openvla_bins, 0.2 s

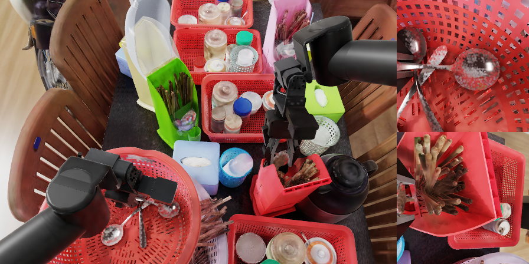R 194 66 730, 2 87 49, -100 2 0, 39. L -163 165 774, 3 45 89, -27 86 -43, 15. Camera 880, 0 -48 -88

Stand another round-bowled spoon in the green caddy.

128 134 137 128 128 128 64 127 127 128 128 127 127 0
